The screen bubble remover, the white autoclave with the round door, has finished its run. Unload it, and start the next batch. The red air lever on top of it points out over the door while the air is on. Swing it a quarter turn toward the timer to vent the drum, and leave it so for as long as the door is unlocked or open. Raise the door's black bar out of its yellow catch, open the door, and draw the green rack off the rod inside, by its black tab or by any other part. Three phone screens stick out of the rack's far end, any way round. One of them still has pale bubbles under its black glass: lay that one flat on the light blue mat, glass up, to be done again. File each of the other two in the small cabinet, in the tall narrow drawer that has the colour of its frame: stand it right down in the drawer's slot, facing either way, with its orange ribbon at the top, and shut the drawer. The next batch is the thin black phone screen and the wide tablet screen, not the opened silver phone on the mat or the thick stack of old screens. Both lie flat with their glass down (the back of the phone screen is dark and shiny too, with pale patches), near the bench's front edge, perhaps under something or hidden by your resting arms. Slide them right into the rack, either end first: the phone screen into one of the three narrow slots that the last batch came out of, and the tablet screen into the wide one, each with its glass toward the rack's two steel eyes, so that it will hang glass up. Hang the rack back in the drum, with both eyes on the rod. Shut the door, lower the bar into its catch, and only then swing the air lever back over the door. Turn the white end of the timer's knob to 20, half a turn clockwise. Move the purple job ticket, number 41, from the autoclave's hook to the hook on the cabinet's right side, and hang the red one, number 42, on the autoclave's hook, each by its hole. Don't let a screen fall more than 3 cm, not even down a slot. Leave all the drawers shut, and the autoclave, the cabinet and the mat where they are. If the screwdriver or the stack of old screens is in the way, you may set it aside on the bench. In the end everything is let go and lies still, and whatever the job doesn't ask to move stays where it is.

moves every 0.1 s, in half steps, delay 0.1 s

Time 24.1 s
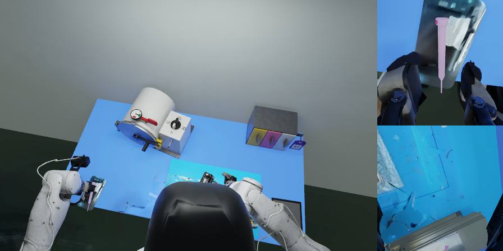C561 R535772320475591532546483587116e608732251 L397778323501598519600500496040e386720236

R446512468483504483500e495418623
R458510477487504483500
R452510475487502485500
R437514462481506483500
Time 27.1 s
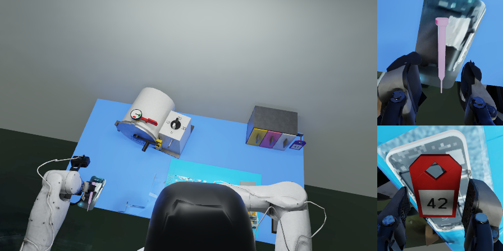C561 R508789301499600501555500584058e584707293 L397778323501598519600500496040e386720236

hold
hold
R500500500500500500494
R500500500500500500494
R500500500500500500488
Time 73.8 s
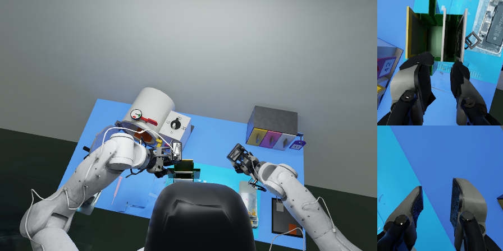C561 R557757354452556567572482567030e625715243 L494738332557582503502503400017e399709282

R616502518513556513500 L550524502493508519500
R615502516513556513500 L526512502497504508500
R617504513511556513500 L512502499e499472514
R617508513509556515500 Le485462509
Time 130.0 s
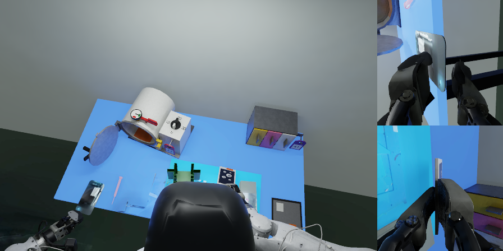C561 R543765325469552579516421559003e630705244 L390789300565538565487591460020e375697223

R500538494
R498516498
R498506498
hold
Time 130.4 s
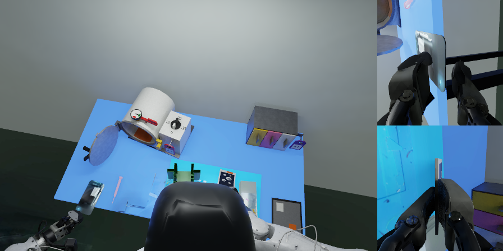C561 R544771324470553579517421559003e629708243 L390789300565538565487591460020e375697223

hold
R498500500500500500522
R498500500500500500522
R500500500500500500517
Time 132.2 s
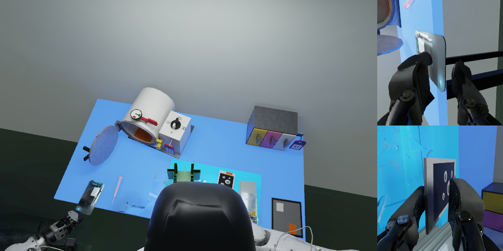C561 R542781320470552580517421558024e627712243 L390789300565538565487591460020e375697223

R495532484
R493528482
R490516477
R490506473
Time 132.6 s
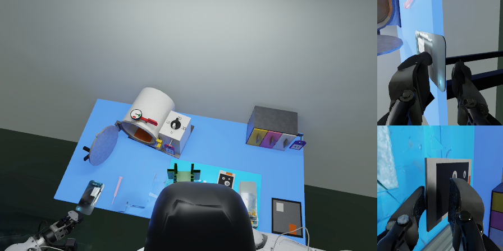C561 R542786317470552580517421558024e625715243 L390789300565538565487591460020e375697223

R490500471
R490500469
R493502480
R495502490
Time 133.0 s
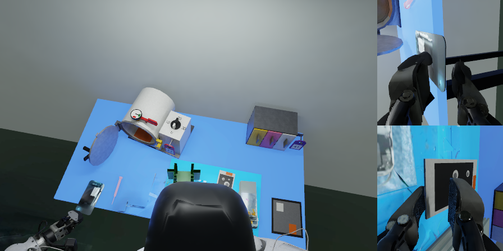C561 R540787312470553579517421559024e625715242 L390789300565538565487591460020e375697223

hold
hold
hold
hold
hold
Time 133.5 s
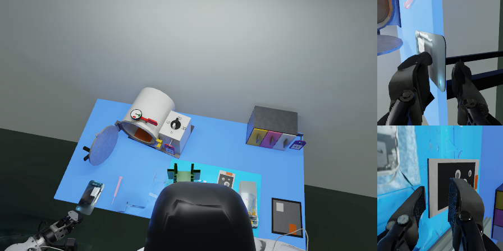C561 R540787312470553579517421559024e625716242 L390789300565538565487591460020e375697223

hold
hold
hold
hold
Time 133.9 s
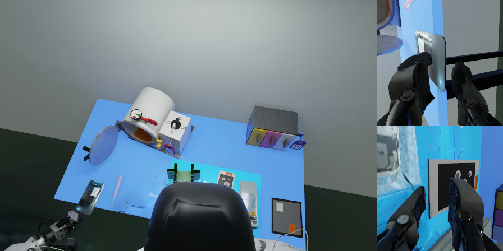C561 R540787311470553579517421559024e626714241 L390789300565538565487591460020e375697223

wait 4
R500474496
R497448492
R519430507491498491500
R540426521483494481500
R566436549474494472500
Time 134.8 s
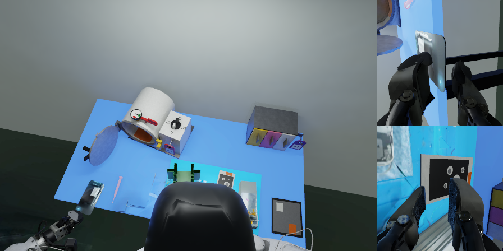C561 R542778310471560575512425565024e628710241 L390789300565538565487591460020e375697223

R581456562463494465500
R589460566461500467500
R589464560460506471500
R601478537454512479500
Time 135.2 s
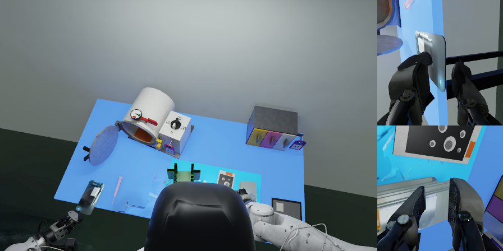C561 R558773317486585550494449586024e631700244 L390789300565538565487591460020e375697223

R612488520455516487500
R626504497457520491500
R631514482462522495500
R632522472466520498500
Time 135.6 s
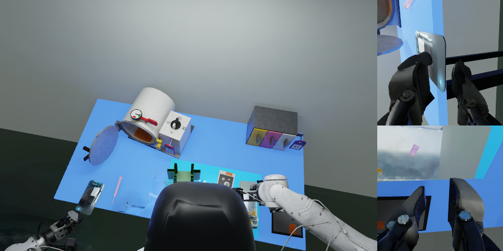C561 R580773316497598519500481598024e631696247 L390789300565538565487591460020e375697223

R630524466470520500500
R620526463474518500500
R610526464476516500500
R572518475484510501500
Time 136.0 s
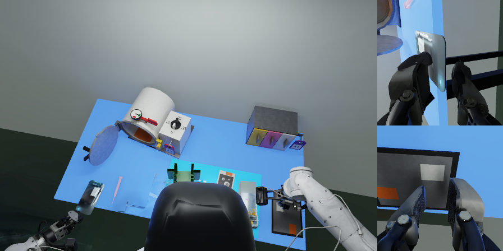C561 R606778308498600496512505599024e634692242 L390789300565538565487591460020e375697223

R543510487492506501500
R525506490494504502500
R528504494496504500500
R520498501
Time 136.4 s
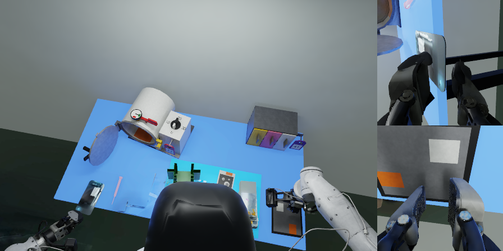C561 R612781305497600491515510598024e634690241 L390789300565538565487591460020e375697223

R510496503
R504496504
R502496504
hold
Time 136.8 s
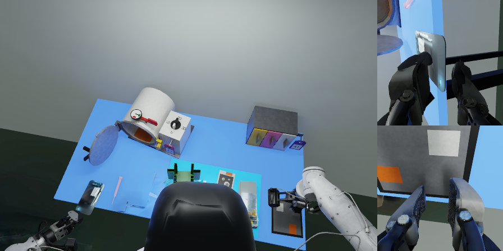C561 R614780305498600490516510598024e634687242 L390789300565538565487591460020e375697223

hold
hold
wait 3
R500500500500500500540
R500500500500500500540
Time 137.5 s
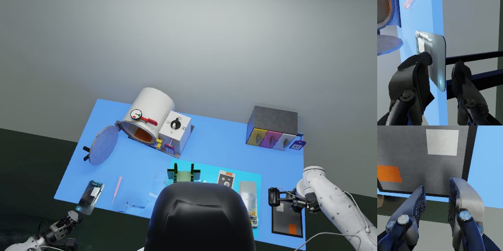C561 R614780305498600491516510598031e634687242 L390789300565538565487591460020e375697223

R500500500500500500540
R500500500500500500524
R500500500500500500512
hold
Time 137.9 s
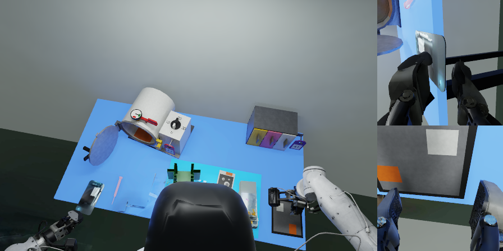C561 R614780305498600491516510598079e634687242 L390789300565538565487591460020e375697223

hold
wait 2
R498520500
R498534502
R498538498
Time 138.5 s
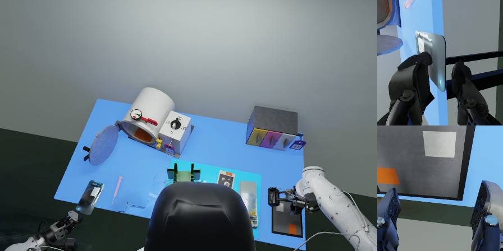C561 R614782306498600491516509598079e634688243 L390789300565538565487591460020e375697223

R498528498
R498522498
R500520498
R500518498
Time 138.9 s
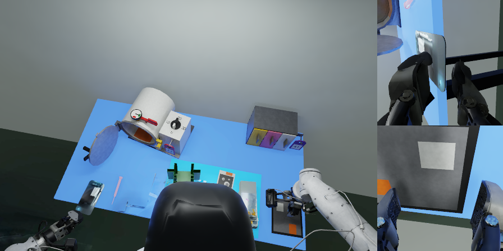C561 R613787306498600491516509598079e633689245 L390789300565538565487591460020e375697223

R500516498e497494512
R500514500e499492512
R502510504
R500510504
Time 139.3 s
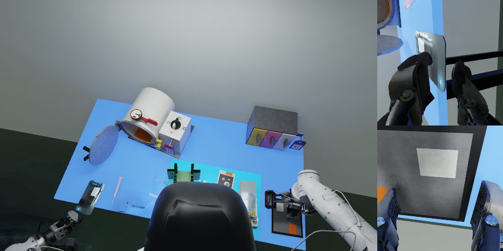C561 R613791306498599490516510598079e633689247 L390789300565538565487591460020e375697223

R500510500
R500508498
R500504498
hold
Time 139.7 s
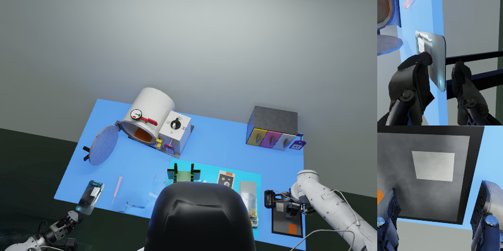C561 R613792306498600491516510598079e633689247 L390789300565538565487591460020e375697223

hold
R499502482
R496500466
R493500454
R493500452
R492500450
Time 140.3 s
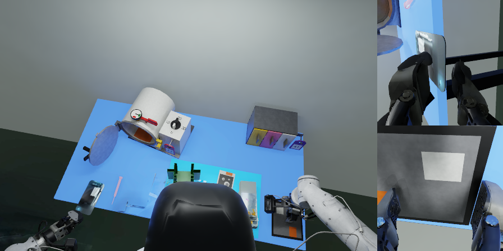C561 R612792299498600491516509598080e634688241 L390789300565538565487591460020e375697223

R492500450
R493502454
R493500462
R494500470
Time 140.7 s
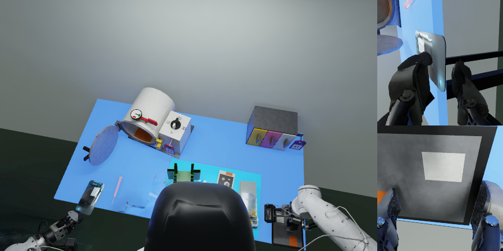C561 R611792291498600491516509598080e635687236 L390789300565538565487591460020e375697223

R497500482
R499500484
R499500484
R499502482
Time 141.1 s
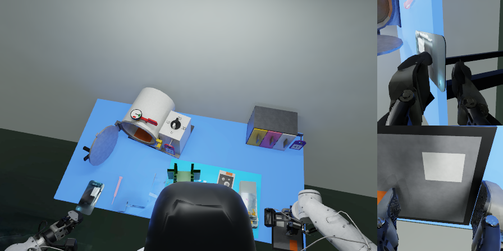C561 R610792288498600491516509598080e635686233 L390789300565538565487591460020e375697223

R497502482
R497500482
R497500482
R497500488
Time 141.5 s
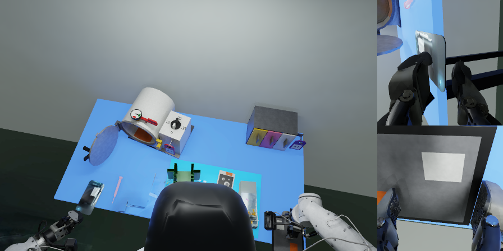C561 R610792284498600491516510598080e635686230 L390789300565538565487591460020e375697223

R498500494
hold
hold
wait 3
R508480503
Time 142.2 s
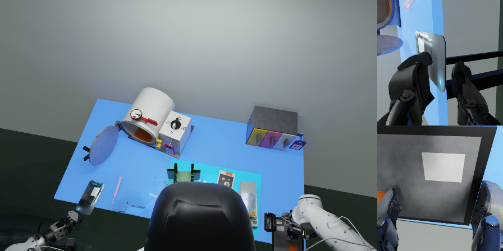C561 R610792284498600491516510598080e635685229 L390789300565538565487591460020e375697223

R519458507
R520438495517508511500
R516432473532516520500
R512438445540520521500
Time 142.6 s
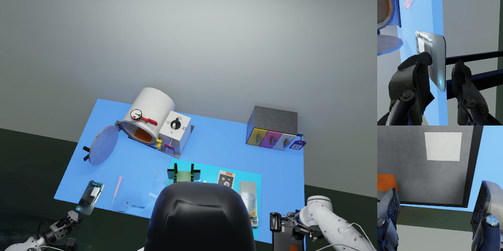C561 R612783282492600497518504598080e633683218 L390789300565538565487591460020e375697223

R505444437548520523500
R501458430551514518500e404430343
R501470430553512512500e395418377
R494492424548500504500
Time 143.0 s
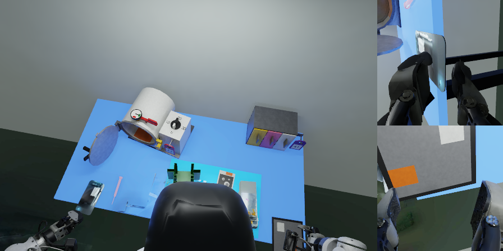C561 R613772270479589540530467590080e617673183 L390789300565538565487591460020e375697223

R489512433548494500500
R482528449548488498500
R483542457548486496500
R480550469548482496500e504554494
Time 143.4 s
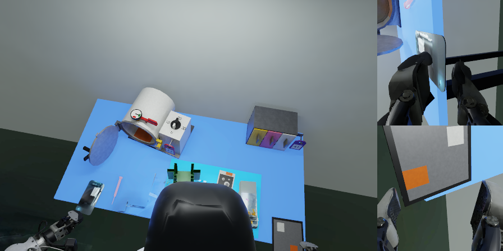C561 R611775262476572565522439576080e606670172 L390789300565538565487591460020e375697223

R478556476548480496500e514576505
R477556482542478497500
R479554487538480497500
R486540497532486498500
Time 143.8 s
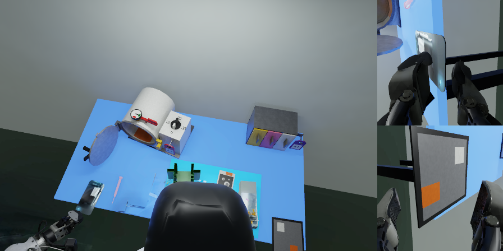C561 R605785257465545582509414550080e606685172 L390789300565538565487591460020e375697223

R490534499524490500500
R498518502512496499500
R504508502
hold
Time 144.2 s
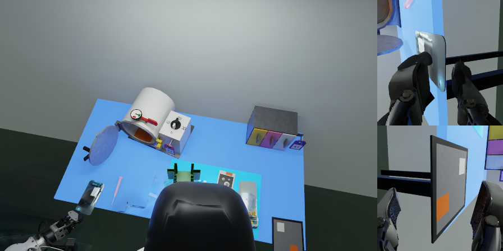C561 R604789256461536585506409542080e606695173 L390789300565538565487591460020e375697223

hold
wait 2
R505508518500500500492
R508516533500500500492
R509520541500500500484
